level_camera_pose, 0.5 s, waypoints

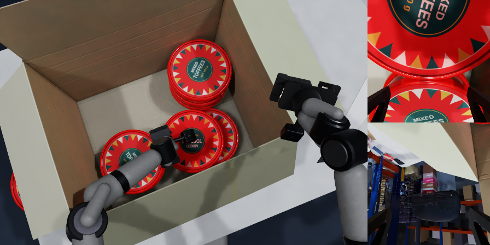R 273 729 236, 16 71 68, -97 1 22, 89. L -65 1160 127, 2 100 1, 34 0 -94, 89. Camera 1356, 0 98 19, 100 0 0
R568682309516571568403501522089 L484790282502600501534500406089

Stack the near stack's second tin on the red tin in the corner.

R568682309516571568403501522090 L480804280501600501532500405090
